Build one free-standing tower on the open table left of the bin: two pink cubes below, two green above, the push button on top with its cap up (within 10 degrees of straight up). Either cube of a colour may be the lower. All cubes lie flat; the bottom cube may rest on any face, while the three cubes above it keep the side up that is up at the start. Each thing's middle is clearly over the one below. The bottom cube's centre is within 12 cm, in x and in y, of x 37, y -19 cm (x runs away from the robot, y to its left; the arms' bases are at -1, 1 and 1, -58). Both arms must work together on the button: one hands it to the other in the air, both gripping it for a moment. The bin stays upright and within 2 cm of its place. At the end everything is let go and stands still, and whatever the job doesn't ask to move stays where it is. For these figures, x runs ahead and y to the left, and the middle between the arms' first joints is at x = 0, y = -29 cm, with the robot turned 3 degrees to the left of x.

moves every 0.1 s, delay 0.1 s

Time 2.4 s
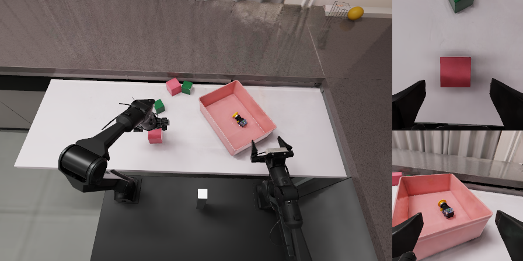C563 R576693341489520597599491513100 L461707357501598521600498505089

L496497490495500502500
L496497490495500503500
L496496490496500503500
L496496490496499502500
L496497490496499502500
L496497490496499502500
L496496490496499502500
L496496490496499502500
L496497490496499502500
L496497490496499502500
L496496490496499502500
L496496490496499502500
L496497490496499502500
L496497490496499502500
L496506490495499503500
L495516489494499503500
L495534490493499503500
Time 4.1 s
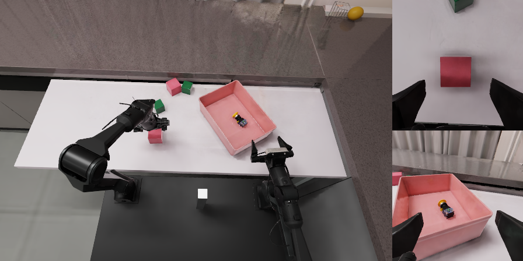C563 R576693341489520597599491513100 L460709356500598520600499505089

L495547491493498503500
L495547494494498502500
L495541497496498502500
L495527497497499502500
L495517496497498502500
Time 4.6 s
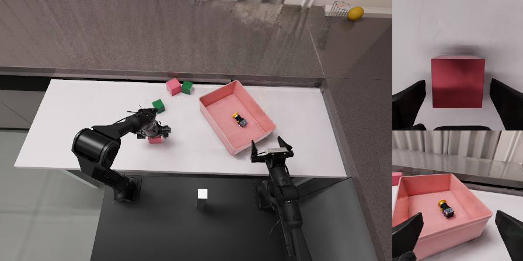C563 R576693341489520597599491513100 L460727357499599516600500505089

L494507494497498502460
L494502493497498502460
L494499492497499502460
L494498491496499502460
L494498491496499502460
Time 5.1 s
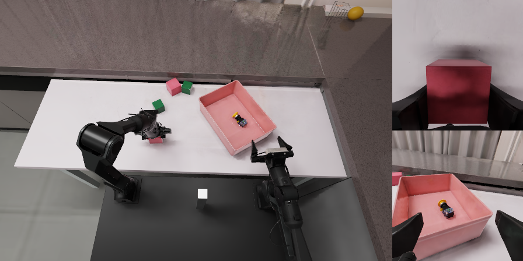C563 R576693341489520597599491513100 L460729358499599517600500506059

L494498491496499502460
L497492493497499502490
L500487495497500502490
L511482501497505502490
L520478508497509501490
L534478517497519501490
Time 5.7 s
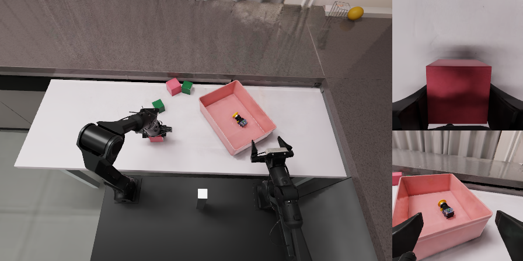C563 R576693341489520597599491513100 L463726361500598518600499502059

L543481522497525501490
L550483525497531501490
L552483526498533501490
L547484523498530501490
L542483518498527501490
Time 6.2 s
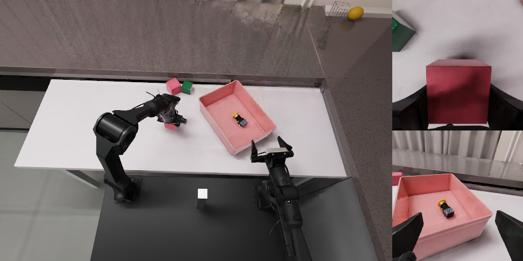C563 R576693341489520597599491513100 L483723376508598518592500461059

L529484509497519501490
L519483502497513501490
L510483495497507500490
L505483491497503500490
L503483490
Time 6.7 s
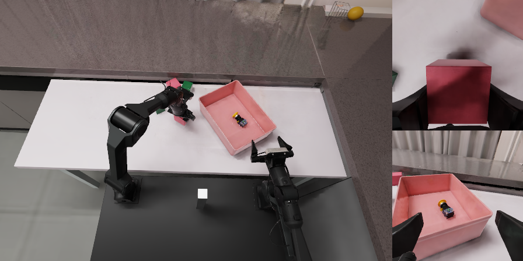C563 R576693341489520597599491513100 L491723382509598515584501445059

L503483490
L502483490
L502483490
L502483490
L502483490
L502483490
L502484492
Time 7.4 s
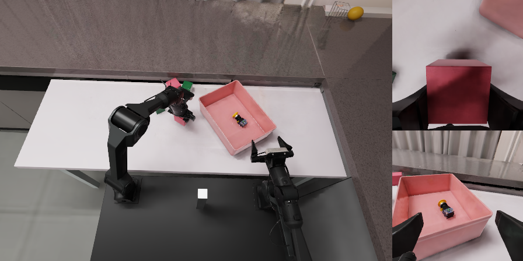C563 R576693341489520597599491513100 L491723381509599514584500445059

L502487494
L501492497
L500495497
L500496498
L500496498
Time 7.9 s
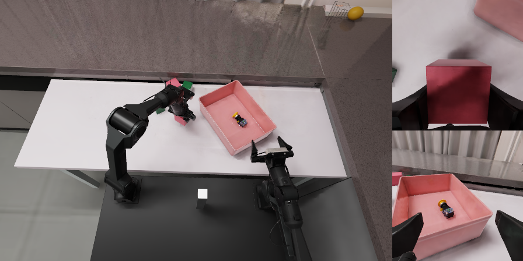C563 R576693341489520597599491513100 L491720380509599513583500445059

L500496498
L500496498
L500496498
L500497498
L500498499
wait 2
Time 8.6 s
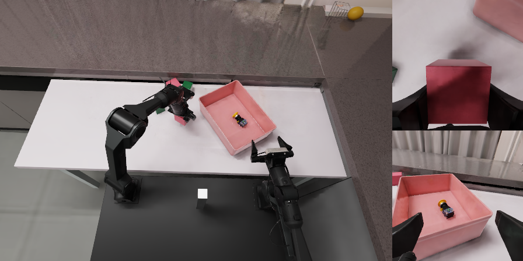C563 R576693341489520597599491513100 L491719379509599513583499445059

hold
L499507499
L497514499
L497523500
L496531501501500501490
L496532501
L496531501
L497523501
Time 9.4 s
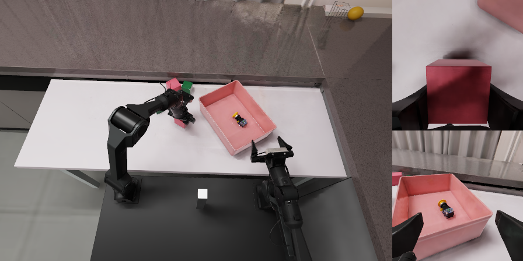C563 R576693341489520597599491513100 L491727379509599514584499446059

L498517501
L498512500501501501525
L498509500501501501525
L498508499500501501520
L497508499
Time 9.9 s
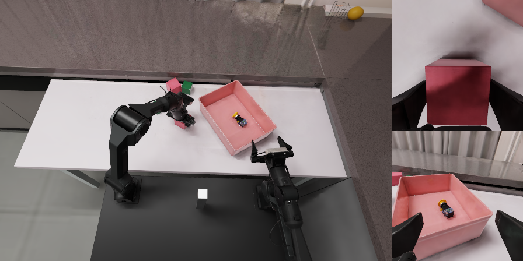C563 R576693341489520597599491513100 L491729379510598514584500446083

L497508499
L497508499
L497508499
L497496499
L496484499501501500500
L495462498502502499500
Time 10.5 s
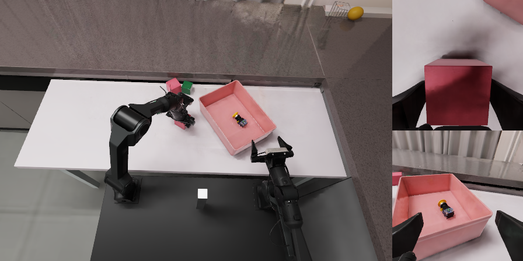C563 R576693341489520597599491513100 L491729379509599514584500446083

L494443498503503498500
L492434507505507496506
L489433515506509495506
L483450533507511494500
L478466546507512493500
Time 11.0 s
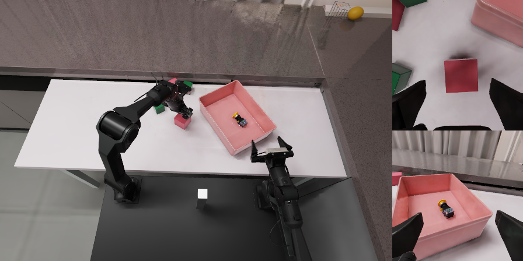C563 R576693341489520597599491513100 L488706383517597520578499438088

L474484559508513492500
L473497565507514492500
L473505567508514492500
L474507567508514491500
L478508559508513491500
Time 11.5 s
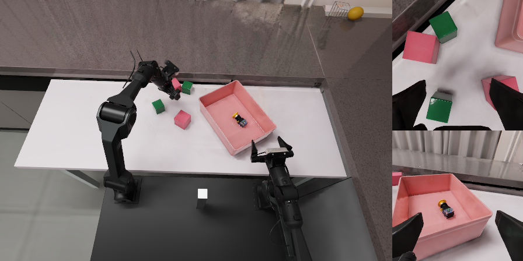C563 R576693341489520597599491513100 L478705407529593524567499425088

L481509552508512492500
L489505535506509493500
L496501522505506494500
L501493510503503495500
L504487505503501495500
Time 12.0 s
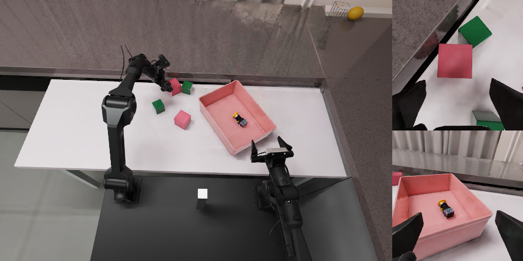C563 R576693341489520597599491513100 L470714424538589525555500417088

L504484503503500495500
L503484502502500496500
L503485502502499496500
L503485502502499496500
L503485502502499496500
L502485502502499496500
L503485502502499496500
L502485502502499496500
L502485502502499496500
L503485502502499496500
L503485502502499496500
L502485502502499496500
L503485502502499496500
L503485502502499496500
L502485502502499496500
L503485502502499496500
L503485502502499496500
L502485502502499496500
L503485502502499496500
L503485502502499496500
L503485502502499496500
L503485502502499496500
L503485502502499496500
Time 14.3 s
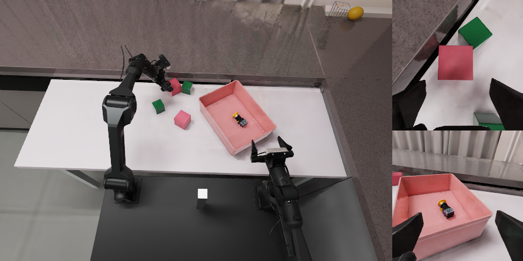C563 R576693341489520597599491513100 L471714424539589525555500416088

L502486501502499496500
L501488501502500497500
L501491500
L501494500
L501495500
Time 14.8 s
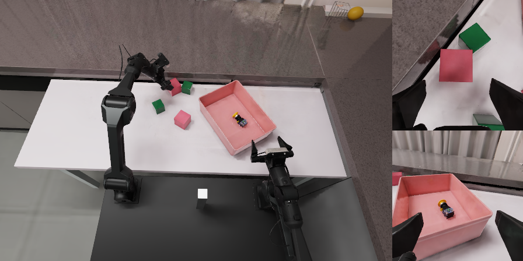C563 R576693341489520597599491513100 L471712425541587526555499417088

L501494500
L506502501501501500500
L510510503501502501500
L516523509
L520536514502502502500
L521538515
L520534514
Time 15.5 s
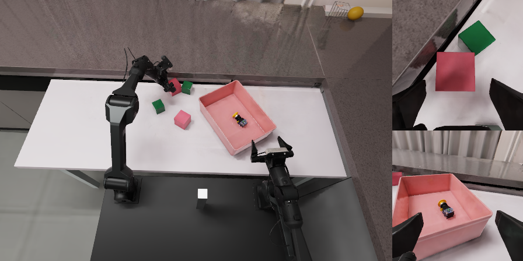C563 R576693341489520597599491513100 L475722427540588525554499416088

L515522511
L510512510
L507509511504499500460
L506509511504500501460
L506506506503500501460
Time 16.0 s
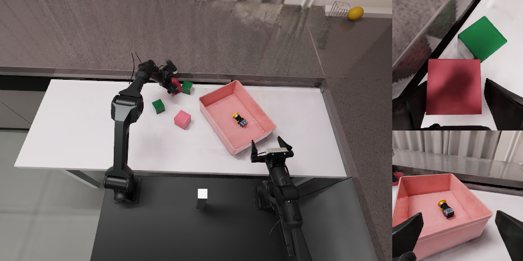C563 R576693341489520597599491513100 L478726429540588525555499416059

L505504504503500500460
L504505504502501501460
L504505504502501501460
L504498499
L504492495501500501490
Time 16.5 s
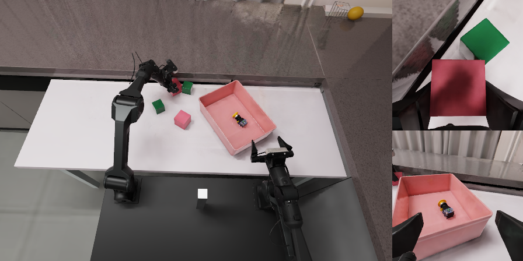C563 R576693341489520597599491513100 L478726430540588525555499416059

L507482479501497501490
L511471466501493501490
L514459456503489501490
L516455451504487501490
L515452450504485501490
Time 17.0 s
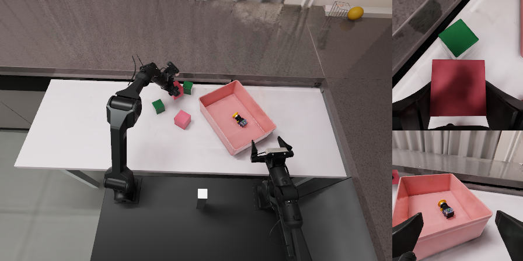C563 R576693341489520597599491513100 L482715415537589528562499422059

L514452451503484501490
L515463448503484500490
L515476445503484500490
L515503447502486501490
L515523452502487501490
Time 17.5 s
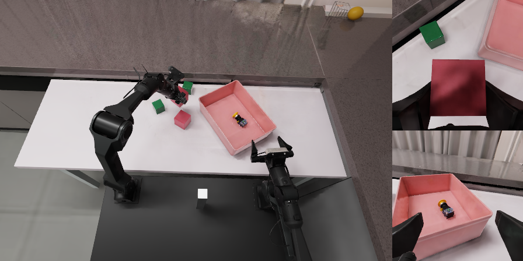C563 R576693341489520597599491513100 L489700390530588536578500437059

L510529469503490501490
L507525484504493501490
L504514498505497501490
L502507505505499501490
L502505506504502502490
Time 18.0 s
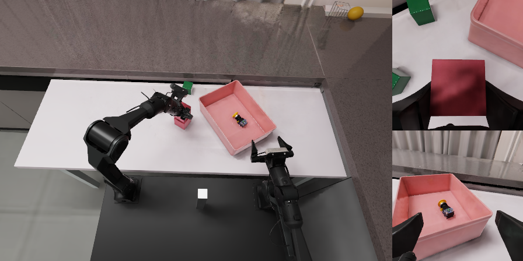C563 R576693341489520597599491513100 L491707379525589539585499447059

L501505506504502502490
L501505506504503502490
L501505506504503502490
L501505506504503502490
L501505506503502502490
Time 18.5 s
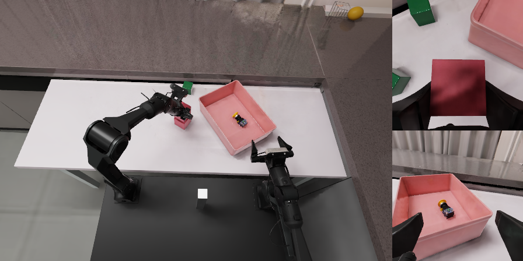C563 R576693341489520597599491513100 L491707379525588539585499447059

L501505506503502502490
L501505506503502502490
L501505506503502502490
L501505506503502502490
L501505506503502502490
L501505505503502502490
L501505503502502502490
L501505501
L500505500
